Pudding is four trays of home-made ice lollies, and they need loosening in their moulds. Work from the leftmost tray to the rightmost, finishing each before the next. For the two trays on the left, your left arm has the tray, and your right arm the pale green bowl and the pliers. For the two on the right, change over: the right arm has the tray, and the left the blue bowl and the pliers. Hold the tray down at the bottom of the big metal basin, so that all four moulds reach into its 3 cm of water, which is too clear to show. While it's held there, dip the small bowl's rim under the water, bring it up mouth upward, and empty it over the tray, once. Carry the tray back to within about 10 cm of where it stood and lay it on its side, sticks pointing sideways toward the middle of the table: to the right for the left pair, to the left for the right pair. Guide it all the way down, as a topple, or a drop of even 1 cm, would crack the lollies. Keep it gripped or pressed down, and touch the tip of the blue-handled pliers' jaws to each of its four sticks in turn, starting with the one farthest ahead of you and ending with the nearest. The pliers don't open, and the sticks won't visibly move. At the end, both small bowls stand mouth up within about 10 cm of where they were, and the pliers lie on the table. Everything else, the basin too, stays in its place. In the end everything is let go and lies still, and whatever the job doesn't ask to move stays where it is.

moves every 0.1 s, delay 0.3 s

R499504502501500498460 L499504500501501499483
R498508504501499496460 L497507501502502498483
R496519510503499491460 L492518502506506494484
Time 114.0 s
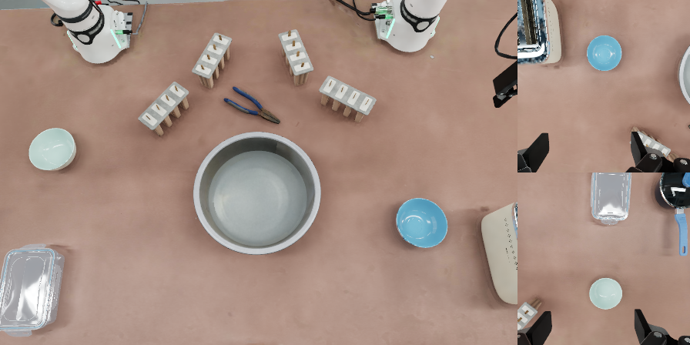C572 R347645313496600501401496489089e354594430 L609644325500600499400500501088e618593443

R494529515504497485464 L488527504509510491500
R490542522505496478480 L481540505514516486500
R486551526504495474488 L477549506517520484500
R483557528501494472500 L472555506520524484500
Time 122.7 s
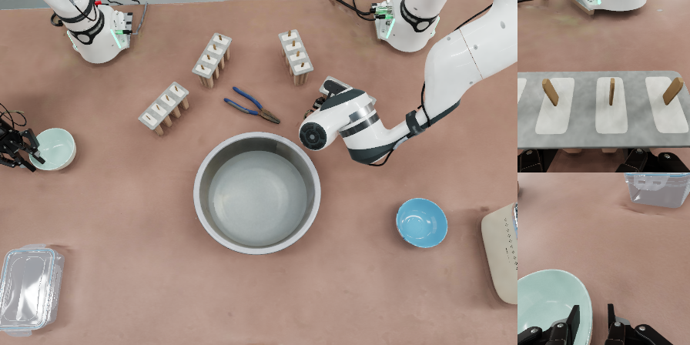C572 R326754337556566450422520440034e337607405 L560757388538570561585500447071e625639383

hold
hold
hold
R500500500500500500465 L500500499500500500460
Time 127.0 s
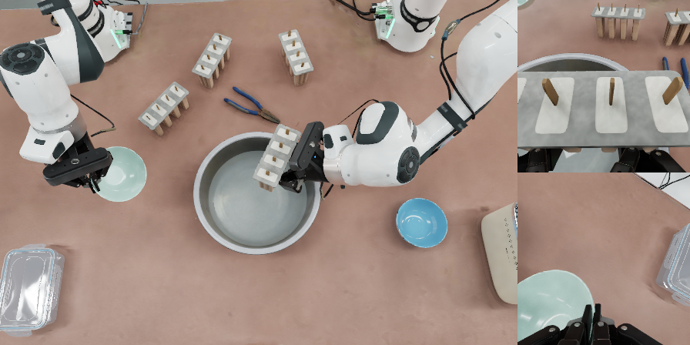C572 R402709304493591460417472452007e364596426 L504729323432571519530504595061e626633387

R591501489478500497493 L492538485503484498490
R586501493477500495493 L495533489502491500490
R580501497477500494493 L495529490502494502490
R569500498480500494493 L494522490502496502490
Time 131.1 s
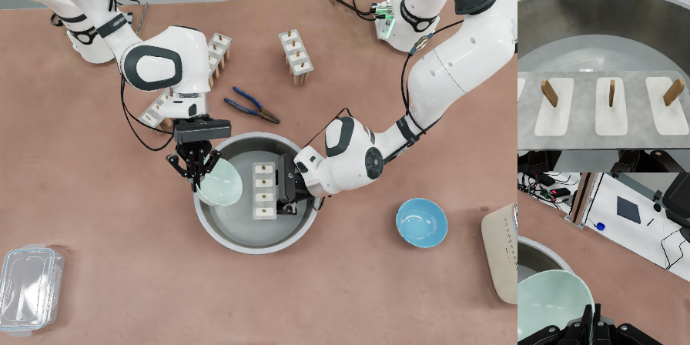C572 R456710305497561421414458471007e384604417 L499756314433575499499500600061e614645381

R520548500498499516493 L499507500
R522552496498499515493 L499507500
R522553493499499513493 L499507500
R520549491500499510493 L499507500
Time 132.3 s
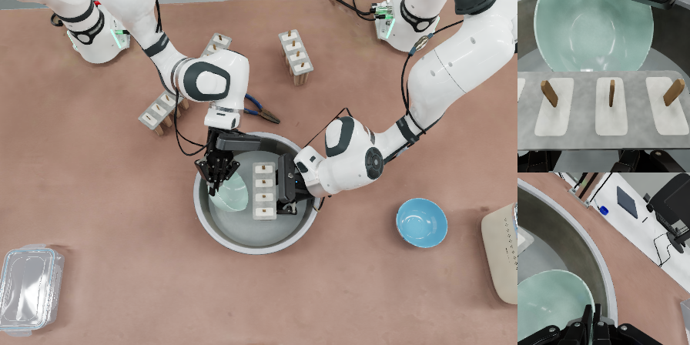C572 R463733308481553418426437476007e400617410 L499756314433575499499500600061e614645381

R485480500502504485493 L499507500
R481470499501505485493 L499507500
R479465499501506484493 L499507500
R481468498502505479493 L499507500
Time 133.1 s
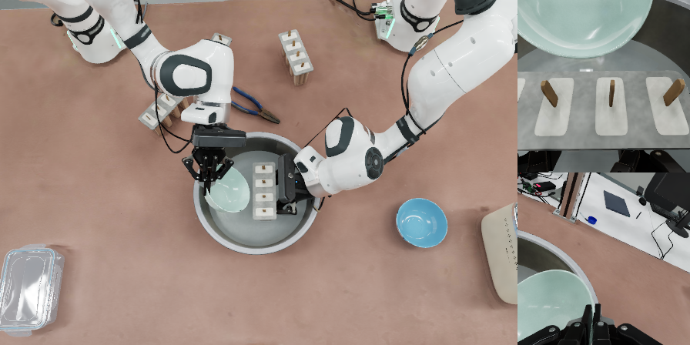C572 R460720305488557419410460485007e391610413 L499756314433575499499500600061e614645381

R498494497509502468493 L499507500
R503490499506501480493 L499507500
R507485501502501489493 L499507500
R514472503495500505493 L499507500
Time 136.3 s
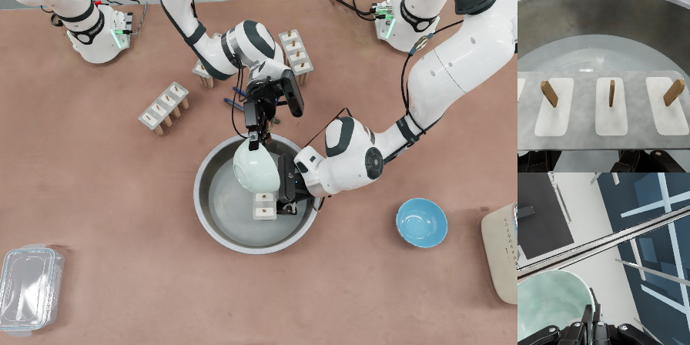C572 R492680318490466406469412535007e416625423 L499756314433575499499500600061e614645381

L499507500
L499507500
L499507500
L499507500
L499507500
L499507500
L499507500
L499507500
L499507500
L499507500
L499507500
L499507500
R495499499502500498493 L499503500
R490498497504501495493 L499500500
R477497491508502488493 L499489500
R464497486512503481493 L499478500
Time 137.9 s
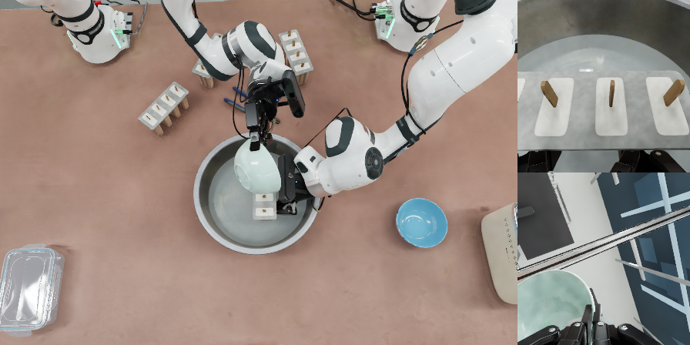C572 R493680318490466406469412535007e416625423 L499756314433575499499500600061e614645381

R450500478518505476493 L502463503501500499490
R442502474523506474493 L505448505502501498490
R440507471527505476493 L512437515505502495490
R441512470529504480493 L521432523507502492490
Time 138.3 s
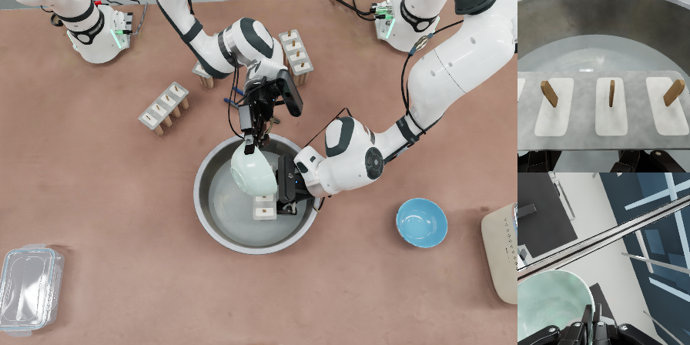C572 R487679313486476404459413528007e411620422 L499755314433575499499500600061e614643382

R441519469532503484493 L533432535510501487490
R441524470534503488493 L544435546512501483490
R439527472536502490493 L555440557514501477490
R438527474537501491493 L562444562514500473490
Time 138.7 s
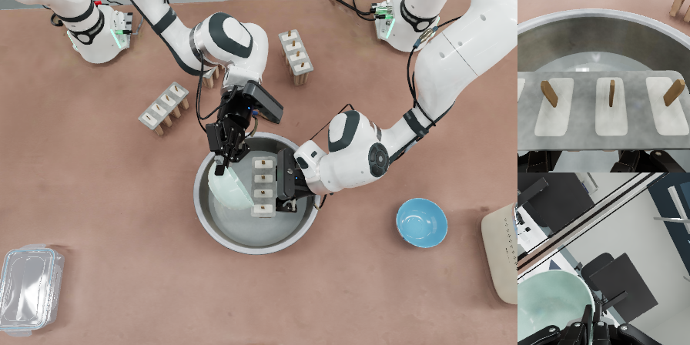C572 R472681303481504402445417508007e399611420 L499742315436577503502497600061e614635385

R437525480537500491493 L569455565512498468490
R436523484536499492493 L574465565509497464490
R437521492533498492493 L577483564504495460490
R438519497530498491493 L577495562501494457490
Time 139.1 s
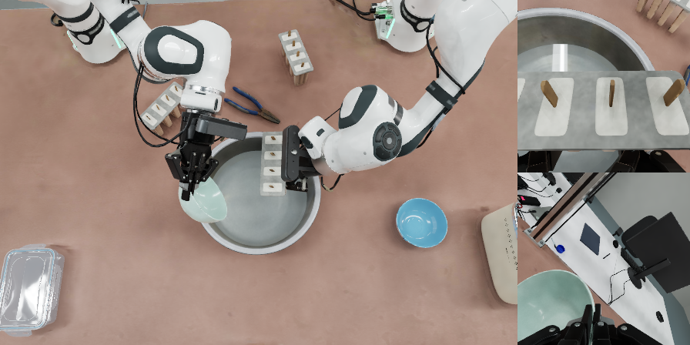C572 R454689292482542411438425477007e385604418 L510726328451586518504482598061e614618397

R439519504527498491493 L577509560496494456490
R439518508525498491493 L577517559494495456490
R438518514523497491493 L578524556490498458490
R437518519522497490493 L579529554488500459490
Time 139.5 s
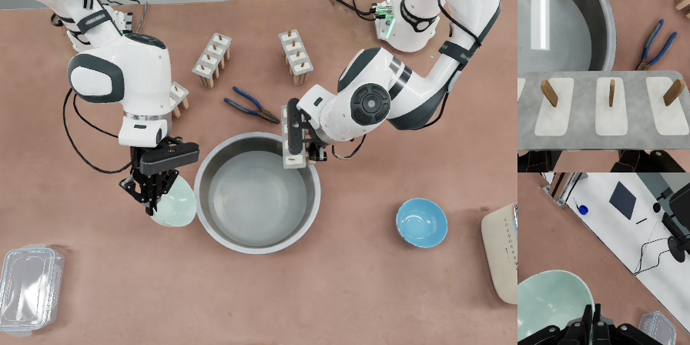C572 R430696287489574434434445449007e373601417 L530723349490596526493473596061e609606412

R433519524519497489493 L578531550486504462490
R430520527517497488493 L576531548486506465490
R429523530513498487493 L568525540487508471490
R429524532511499486493 L560520533488509475490
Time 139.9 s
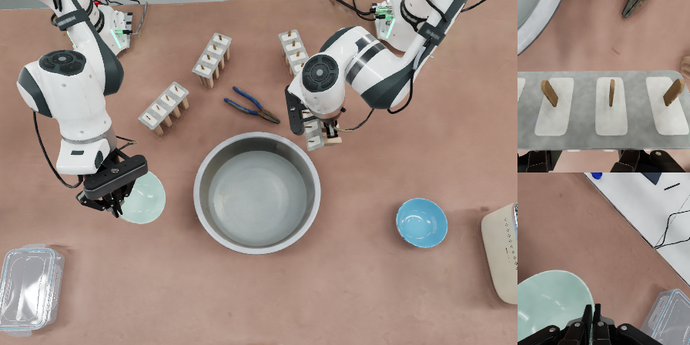C572 R409701290498588453432465436007e366598419 L548734367530593519486484598061e604603418

R431527534507500486493 L547511520491507482490
R434528535504500485493 L535504511493505487490
R438529536501501484493 L525498502494502492490
R440530536500502484493 L519494497495501494490
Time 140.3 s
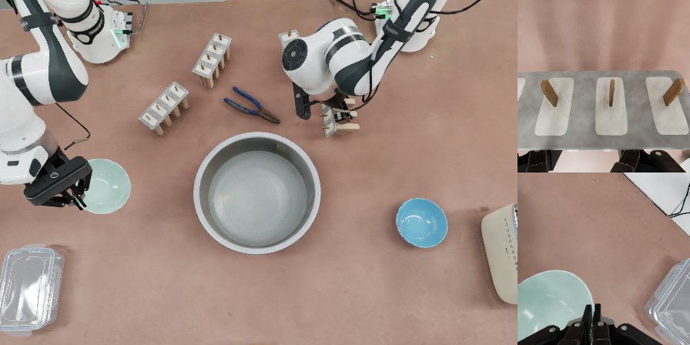C572 R383709297511593465430482431007e360596423 L563745380553584508493495600061e600603420

R443530537498503484493 L516492495495500495490
R445530536497504483493 L514492496495500496490
R451529538496505482493 L514492496496499496490
R455528538495505480493 L514492497496499496490
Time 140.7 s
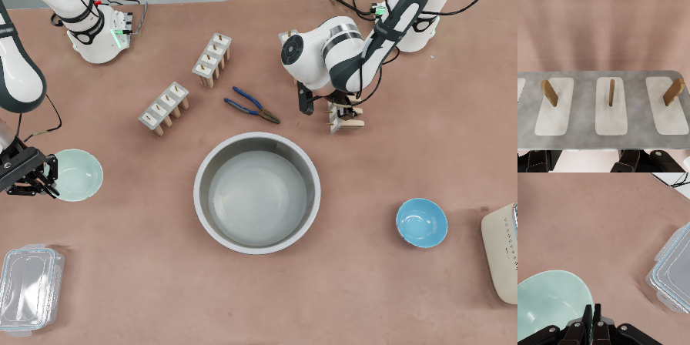C572 R361720307524591465427493432007e355596425 L566746382556582506496496600061e599604420

R460527537494505479493 L512492497496500496490
R463527535493505478493 L509493498497500497490
R467528532493505478493 L505494499
R470529529493505479493 L503494500
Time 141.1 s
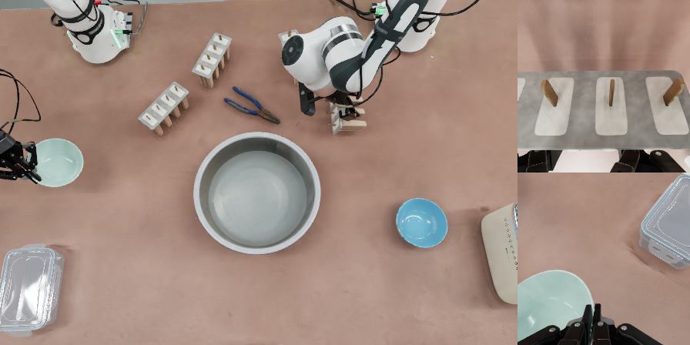C572 R344729319534586461423501436007e351596425 L567746381558581505495498600061e599603420

R476530523493505481493 L502496499
R481531517494504483493 L501497500
R488530507495503487493
R493529499495502490493
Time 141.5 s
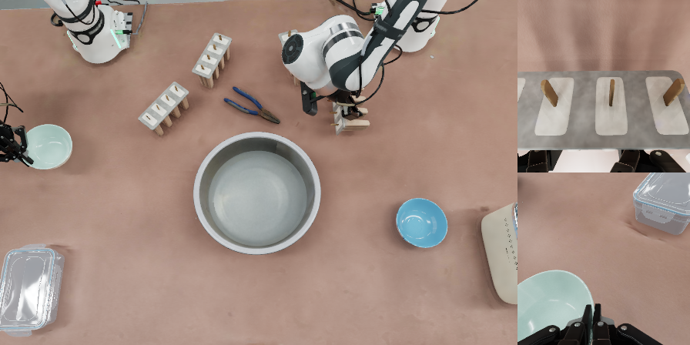C572 R331737334546576455421512440007e344597424 L569744381560580503495500600061e599603421

R498526489496502493493 L499502501
R500523482496501494493 L499502501
R500519480496501495493 L499502501
R500515479496501495493 L499502501
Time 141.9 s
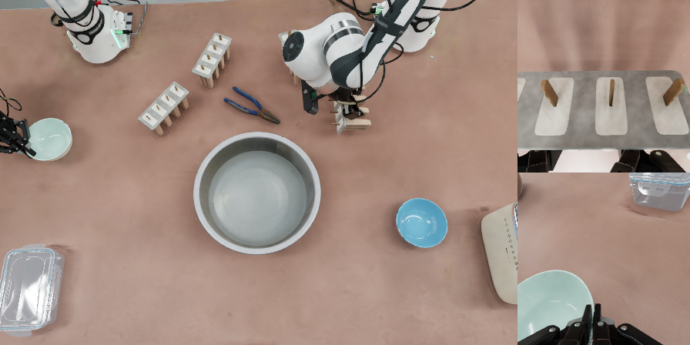C572 R326747343553570452421519442007e337600418 L569743381560580502495501600061e600602422

R500510480496501496493 L498502501
R500507480496501496493 L498502501
R500503480496501496493 L498502501
R500503481496502496493 L498502501
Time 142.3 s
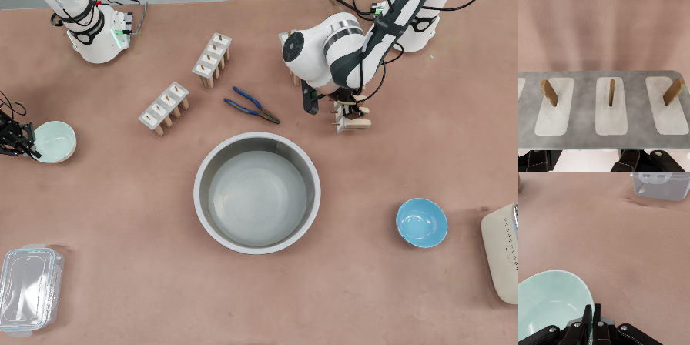C572 R326752343553570453421520441007e335603414 L570743381560580502495501600061e600602422

R501503482496502496493 L498502501
R501503482496501496493 L498502501
R501502482496501496493 L498502501
R501502482496501496493 L498502501
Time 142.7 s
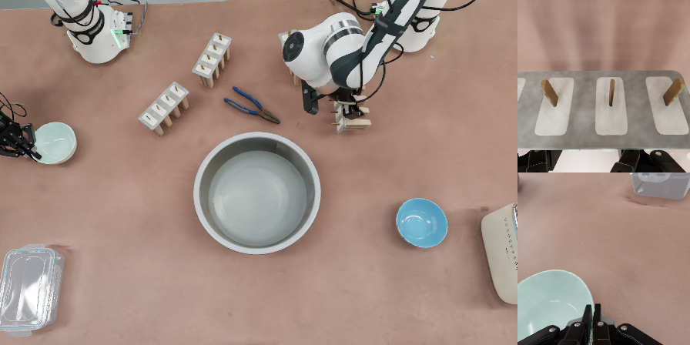C572 R326753342553570452421520441007e334604412 L570743381560580502495501600061e600602422

R500503485497501497493 L499502500
R500503490 L498502500
R500502495
R500501498
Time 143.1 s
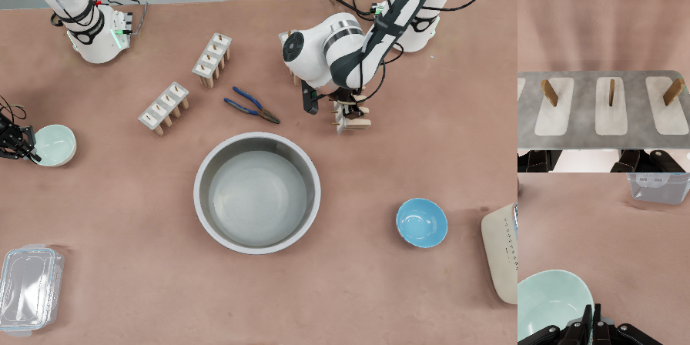C572 R326753340554568451421520442007e334604411 L570744381560580502495501600061e600602422

L498500499
L499499499
L499499499
hold
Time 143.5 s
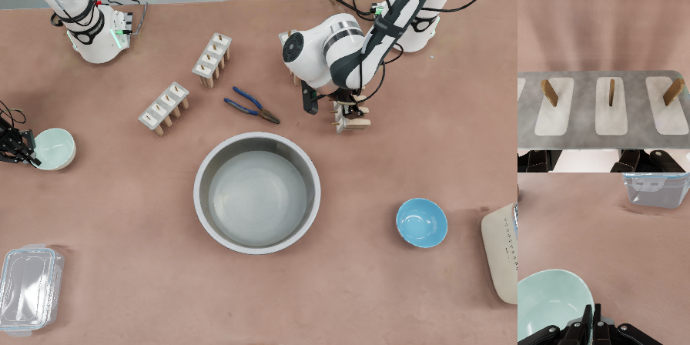C572 R326753338556566449422521442007e332606409 L569744381560580503495500600061e599603422

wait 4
R500500502501500501528 L501502500
R500499502501500501528 L501504500
R500498502501500501528 L503510500
R501497502501500500516 L503516500
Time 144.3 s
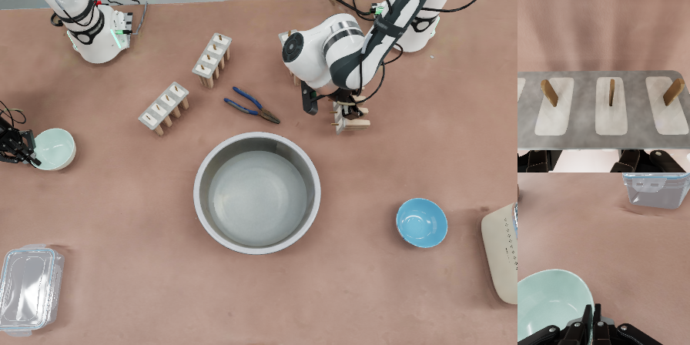C572 R326753338556566449422521442007e332606409 L569744381560580503495500600061e599603421

R499493503 L504522500
R498490504 L505525499
R494482508 L504524498
R490475512 L503522497496501500490
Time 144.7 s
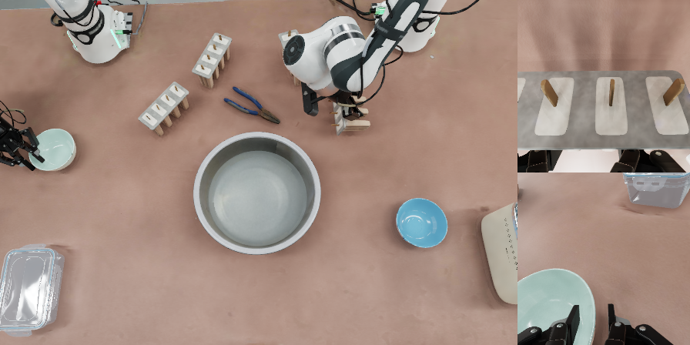C572 R326753337555566450422521441035e333606409 L570746381559580504494499600061e599604420

R488465514 L501518496496501501490
R488457516 L500514495495501503490
R501454508503501500540 L501509495495501506490
R516454500505501500540 L502506496495501510490
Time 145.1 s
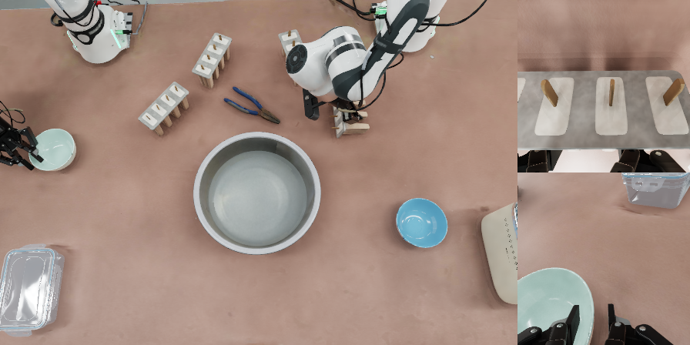C572 R324752338555567449422520441035e333605411 L571753382558581507494496600061e599606415

R538458487508500501540 L504503497495501513490
R554464476511499503535 L506502499495502517490
R570470469512498505522 L508501501496502520490
R579473468512498507509 L509500504497502521490
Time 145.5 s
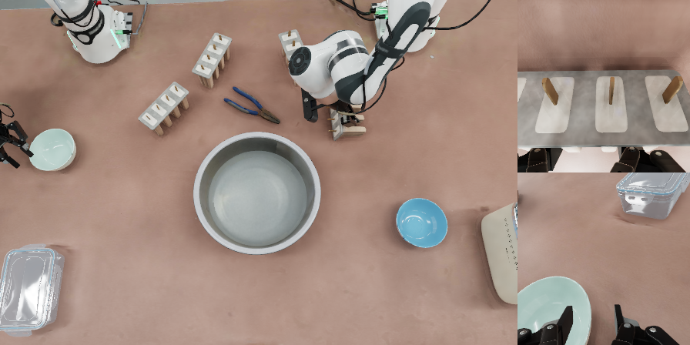C572 R323743336553568449420520443062e337601417 L568756381552585506493497600061e600606416

R583477473511498508500 L509500506498502521490
R584479477509498508500 L509501507498501521490
R584482484506497509500 L508502508498501520490
R583484488503497509500 L508502509498501520490
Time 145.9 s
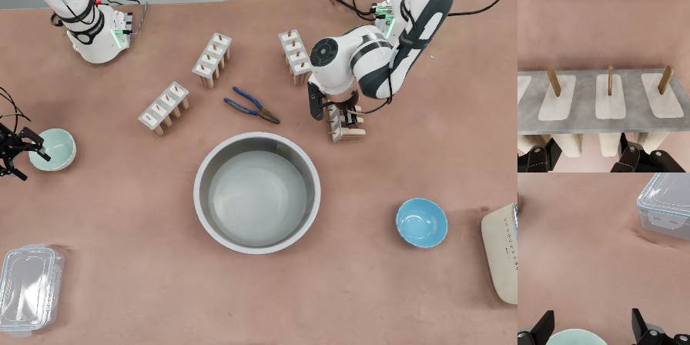C572 R343738326551575457421521443084e345598419 L568757379536593503494499600061e604602421

R583488495501496509500 L507503510498500518490
R585490500499496509500 L507503510499500517490
R585493508498496508500 L507503510499500514490
R585497514497495508500 L507503510499500512490
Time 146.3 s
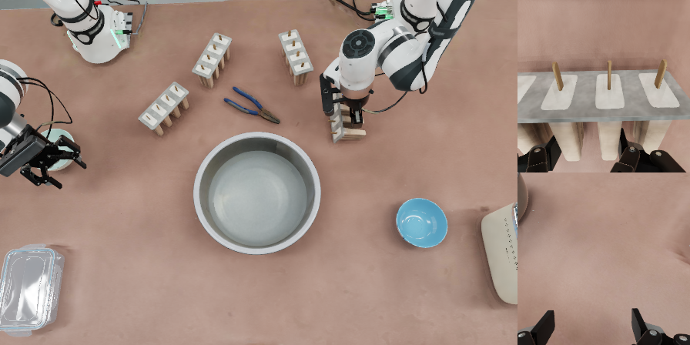C572 R374736321544582465422516439084e356597420 L567757378513599501495500600061e609598427

R583501522497495508500 L508504511499500509490
R581506527498494508500 L508504511500500507490
R578509533498494507500 L509505511500500504490
R577510535498493506500 L509506511
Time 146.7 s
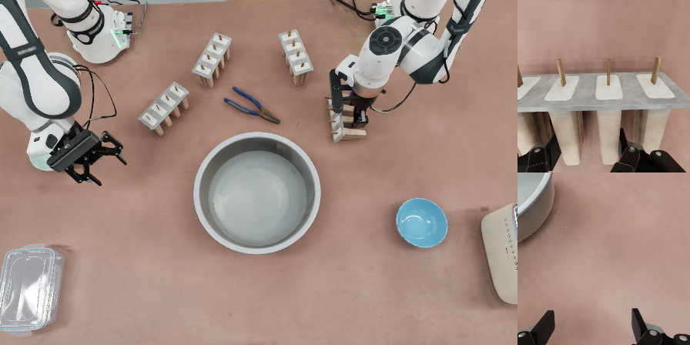C572 R398735324540585465425508434084e363597421 L567757378500600500495500600061e611597428

R574510537498493506500 L509507511
R572509538498493505500 L508507512
R566508538499494504500 L508508512
R561507537499495504500 L508508512
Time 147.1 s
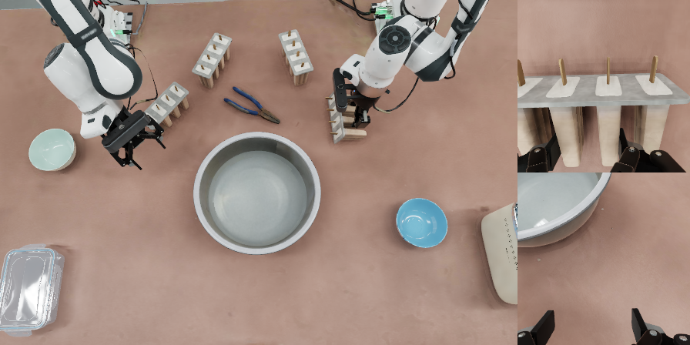C572 R422738337536587466430501428084e371599421 L567757378496600499495501600061e612597428

R554505535499496503500 L508508512
R549504534499497502500 L508508512
R546503537499497502500 L507508512
R546501541500497502500 L507507512
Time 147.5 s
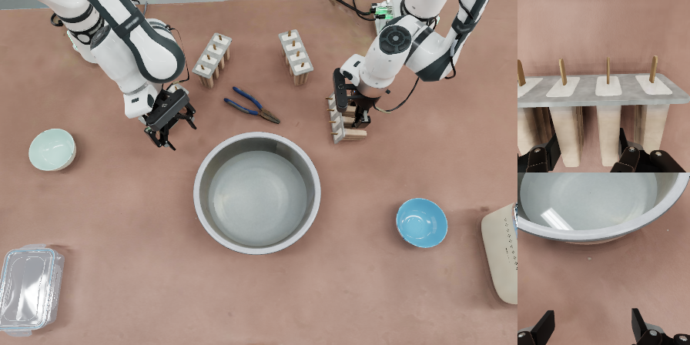C572 R442742354534589470436498423084e380601421 L567757378495600499495501600061e612597428

R546500547500496501500 L507507512
R546500551501497500500 L506507513
R543500552501498500500 L506507513
R541500554502499500500 L506507512
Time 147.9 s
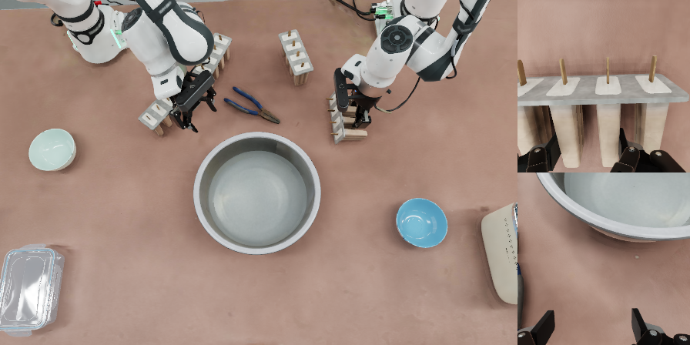C572 R457745372533590473442497419084e390603427 L567757378495600498495501600061e612597428

R535499546 L506507513
R530499539501501499500 L506507513
R522498525 L506507513
R517496514 L506507513
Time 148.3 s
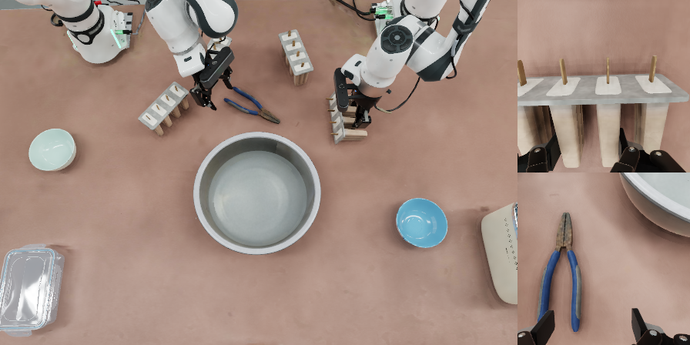C572 R468747392533592477446499416084e396605434 L567757378495600498495501600061e612597428

R512495501500503499500e503502501 L506507513
R509494493500503498500e501501498 L506507513
R507493489499503498500 L506507513
R507494488499502498500 L506507512
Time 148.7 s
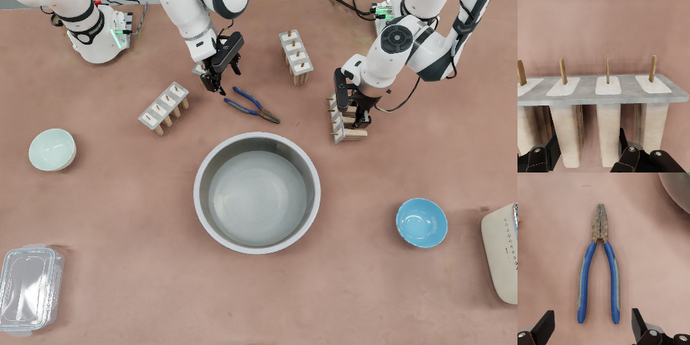C572 R472748401533592479447499415084e399605438 L567757378495600498495501600061e612597428

R506494489 L506507513
R507494491 L506507513
R505494491 L506507513
R503496493 L506507512
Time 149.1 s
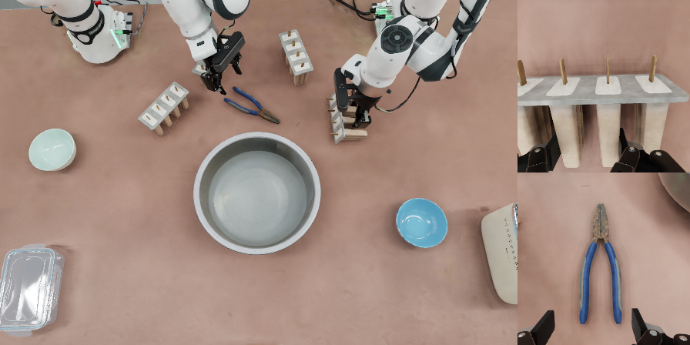C572 R472748401532592479446500416084e399606437 L567757378495600498495501600061e612597428

R501498496 L506507513
L506507512
L506507513
R500500502 L506507513
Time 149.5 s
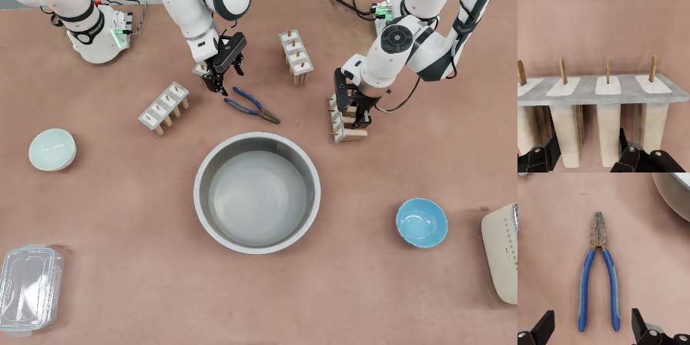C572 R474746399534592478445500416084e399606437 L567757378495600498495501600061e612597428

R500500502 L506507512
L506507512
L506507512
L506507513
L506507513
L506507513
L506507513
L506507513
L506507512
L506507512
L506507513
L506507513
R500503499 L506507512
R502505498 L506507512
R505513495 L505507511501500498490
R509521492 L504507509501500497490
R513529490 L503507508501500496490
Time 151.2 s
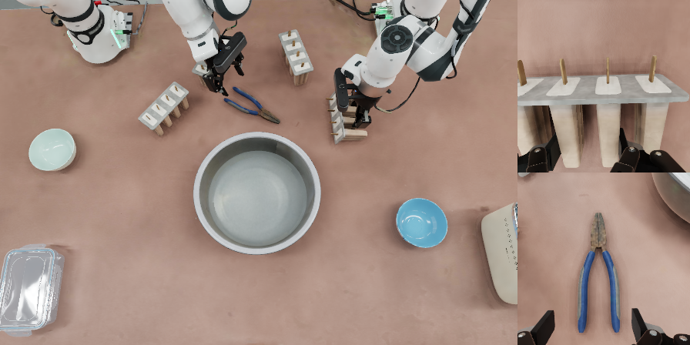C572 R474746399534592478445500416084e400606437 L567757378495600498495502600061e612597428

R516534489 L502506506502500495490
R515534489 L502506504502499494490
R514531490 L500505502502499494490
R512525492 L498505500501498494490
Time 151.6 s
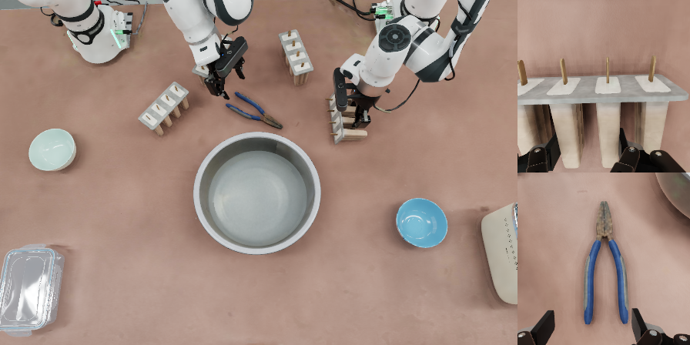C572 R475751398534592478446500416084e403608439 L567757378496600497496502600061e612598428

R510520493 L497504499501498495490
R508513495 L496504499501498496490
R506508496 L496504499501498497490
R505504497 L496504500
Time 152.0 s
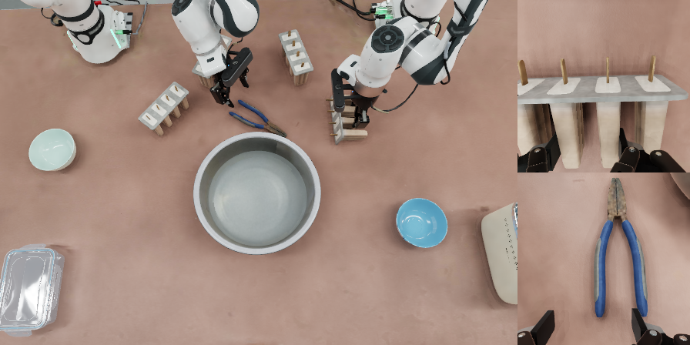C572 R478759396533592478446499416084e410614441 L568758378501600498497502600061e611598428

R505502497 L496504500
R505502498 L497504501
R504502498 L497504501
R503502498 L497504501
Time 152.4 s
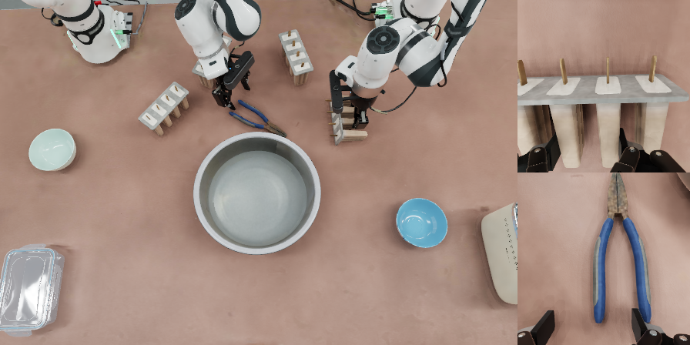C572 R478762396532592478446498416084e413616442 L568758377503600498496502600061e610598428

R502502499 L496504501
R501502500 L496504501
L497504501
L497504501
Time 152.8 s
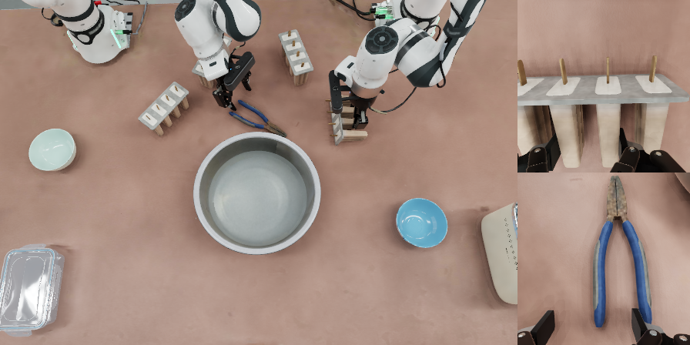C572 R479762395534592478445500416084e413616442 L568758377504600498496502600061e610598427

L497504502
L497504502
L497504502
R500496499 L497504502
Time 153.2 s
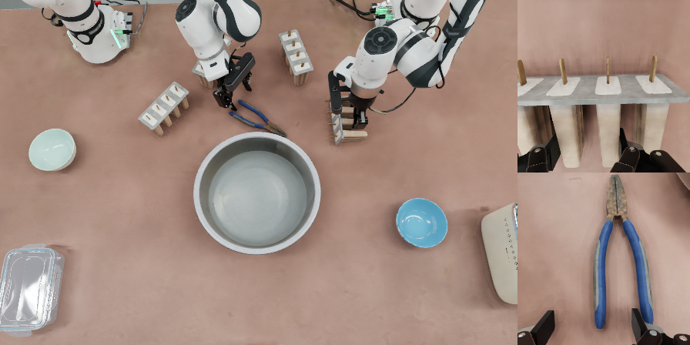C572 R480762395534592478445500417084e413616442 L567758377505600498496502600061e610598427

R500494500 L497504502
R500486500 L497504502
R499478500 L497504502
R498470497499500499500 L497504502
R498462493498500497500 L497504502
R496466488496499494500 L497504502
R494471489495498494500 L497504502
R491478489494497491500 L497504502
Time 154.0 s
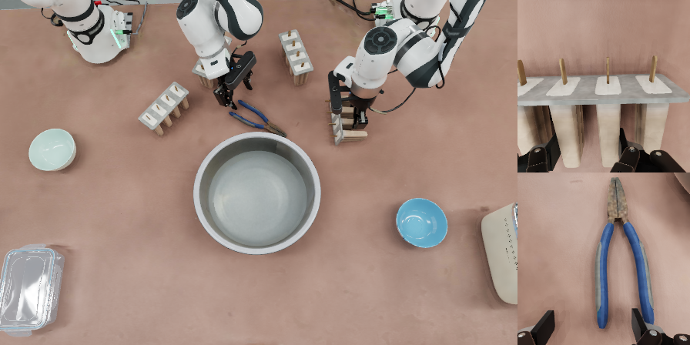C572 R480760395533592477444500417084e412616441 L567758377505600498496502600061e610598427

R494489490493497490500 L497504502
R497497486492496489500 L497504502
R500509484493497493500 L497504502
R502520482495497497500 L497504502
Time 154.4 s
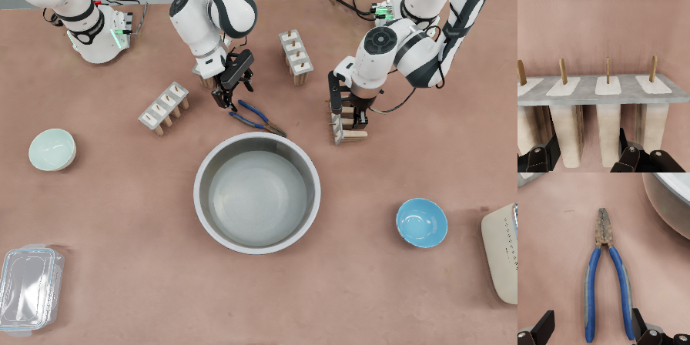C572 R481753389540587472443500418084e410613448 L567758377505600498496502600061e610598427

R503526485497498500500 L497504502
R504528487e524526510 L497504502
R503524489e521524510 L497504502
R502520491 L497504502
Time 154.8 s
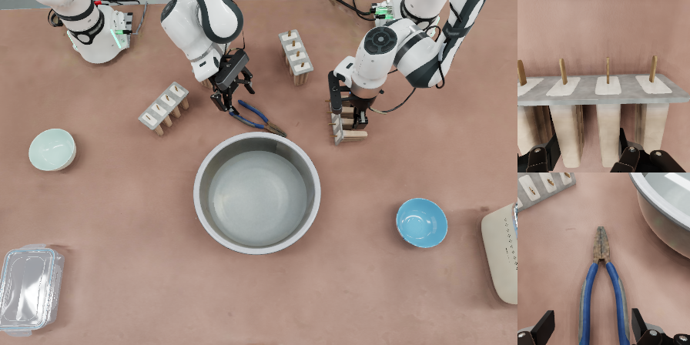C572 R483753386549581469445502417084e412615456 L567758377505600498496502600061e610598427

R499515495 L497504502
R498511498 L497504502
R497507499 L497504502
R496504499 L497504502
